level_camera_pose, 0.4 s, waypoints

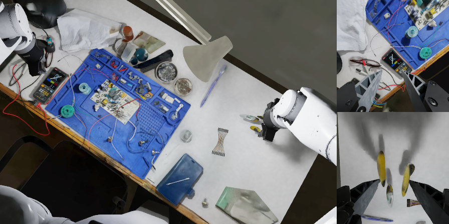R 322 919 192, -8 100 3, -35 0 -94, 64. L -421 847 376, -5 100 -1, 22 0 -98, 44. Camera 965, 0 97 25, 100 0 0
R581730298492600503465500406064 L395712344495600499522500402044

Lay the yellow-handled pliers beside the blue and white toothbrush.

R572730305494600506426500433048 L395712344496600499522500402045
